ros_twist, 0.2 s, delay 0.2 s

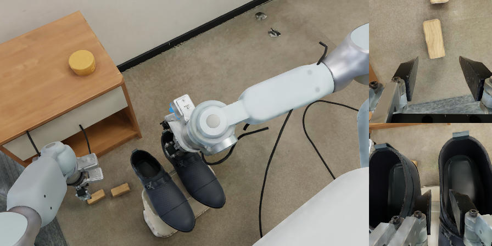R 418 -70 363, 31 18 -93, 1 -98 -18, 23. L 546 210 110, -3 0 -100, -97 24 3, 49. Camera 121 86 1202, 37 -26 -89, -56 -83 0

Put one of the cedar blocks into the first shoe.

right_twist: {linear: {x: -0.006, y: -0.007, z: 0.069}, angular: {x: -0.01, y: 0.01, z: 0.00}}
right_gripper: {position: 0.023}
left_twist: {linear: {x: 0.002, y: 0.001, z: -0.005}, angular: {x: 0.02, y: -0.04, z: 0.15}}
left_gripper: {position: 0.053}
